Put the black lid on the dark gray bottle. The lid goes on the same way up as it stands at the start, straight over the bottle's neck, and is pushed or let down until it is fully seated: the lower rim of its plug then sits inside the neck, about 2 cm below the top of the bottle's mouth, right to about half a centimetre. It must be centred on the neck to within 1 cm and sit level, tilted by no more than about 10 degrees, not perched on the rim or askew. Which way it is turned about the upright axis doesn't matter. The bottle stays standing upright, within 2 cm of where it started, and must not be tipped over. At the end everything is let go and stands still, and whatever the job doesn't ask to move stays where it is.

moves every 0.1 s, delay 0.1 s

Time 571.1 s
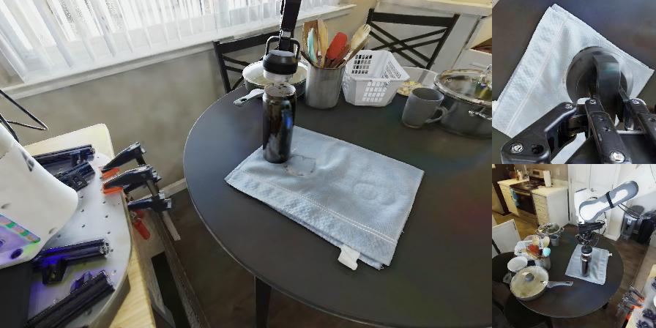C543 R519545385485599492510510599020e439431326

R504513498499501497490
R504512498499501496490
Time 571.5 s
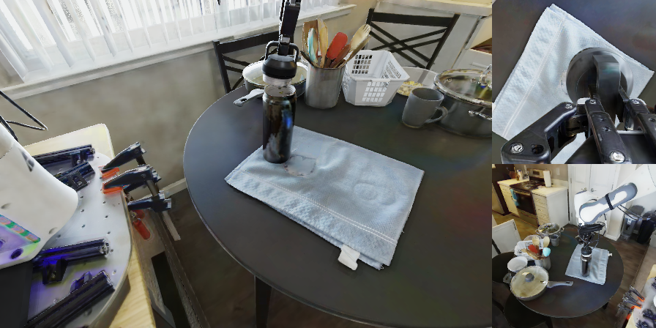C543 R519548385485599492510509599020e440431326

R504511497499501496490
R505510497498501496490
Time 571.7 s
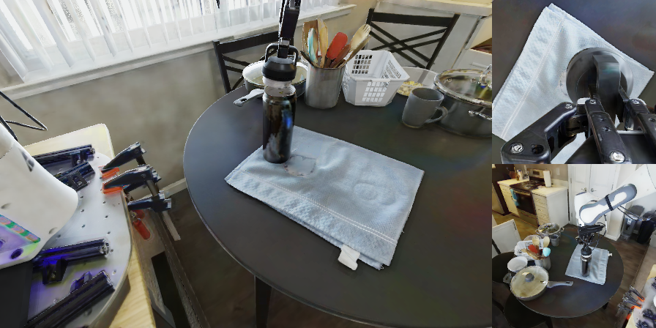C543 R519549385485599493510509599020e440432326

R506509497498501496490
R508509498498501496490
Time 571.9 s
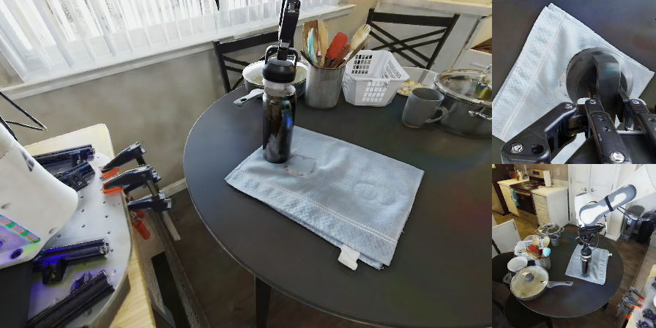C543 R519550385485599493510509599020e441432327

R509510500498501497490
R508510499499501495490
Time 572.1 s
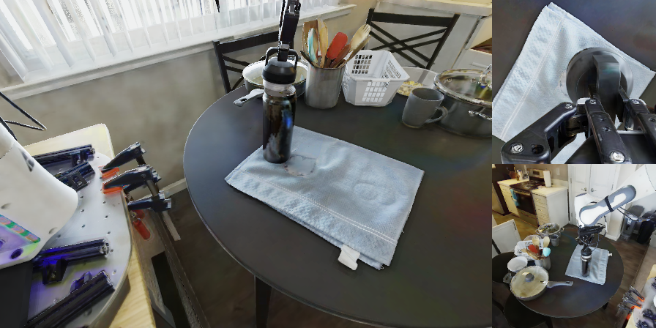C543 R519551385485599492510509599020e441432327

R507510499500501494490
R505510498501501492490
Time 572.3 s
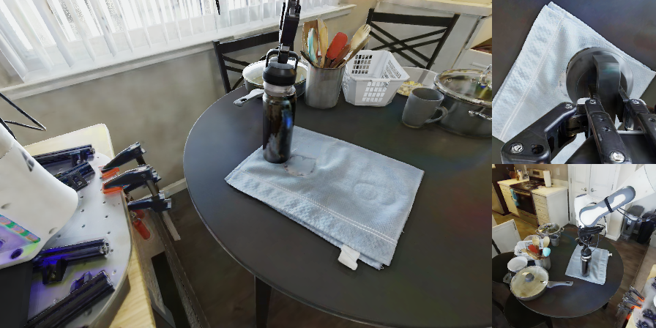C543 R520552386486599493510508599020e442433327

R501510495502501491490
R499508494501501492490
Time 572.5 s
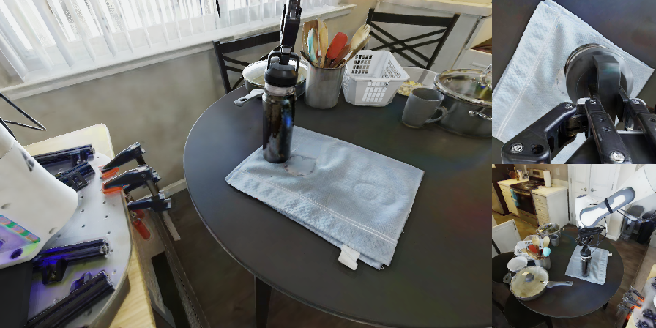C543 R520553386488599494510507599020e442433327

R496506491501501491490
R495502490502501490490
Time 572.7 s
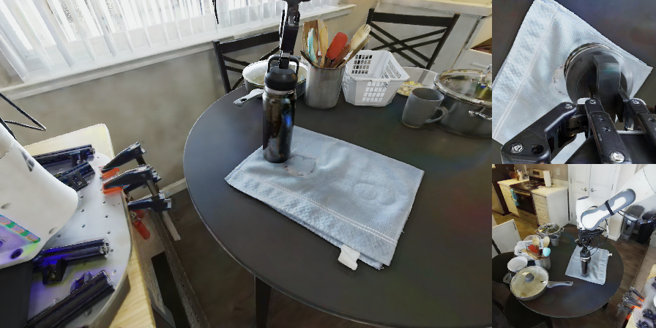C543 R520555386490599496511505599020e442432326

R495500490502501490490
R493500489502501490490
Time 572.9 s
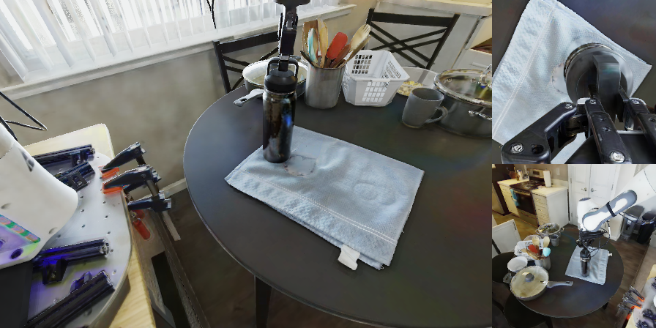C543 R520557386493600497511503599020e440432326

R493501489502501491490
R493501490502501492490
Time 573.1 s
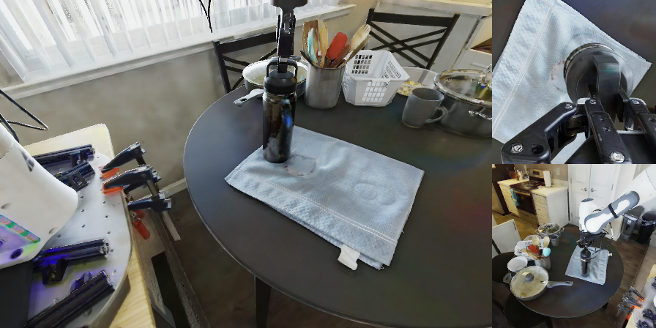C543 R519557385496600499511502599020e438431326

R494503492501501494490
R495505493500501496490
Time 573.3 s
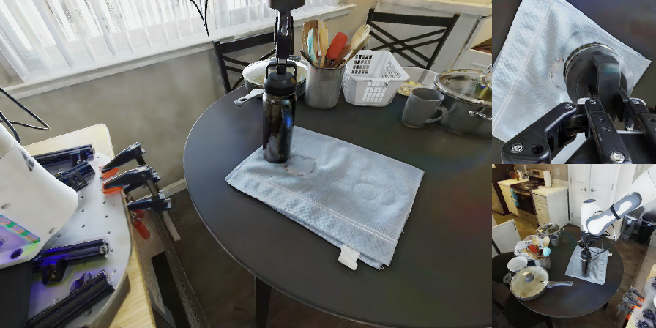C543 R519557385498600500511500599020e437430325

R496505494500501497490
R496504494500501497490
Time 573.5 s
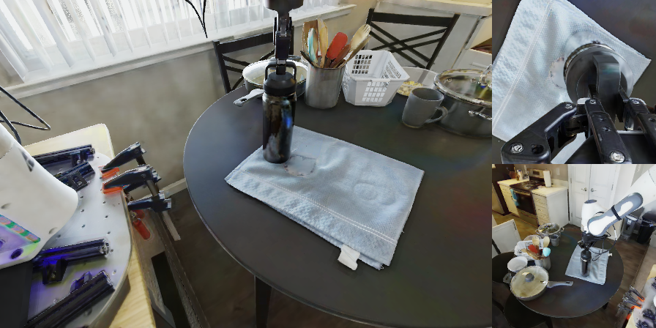C543 R519558384500600500511500599020e436429325

R496504494
R496504494
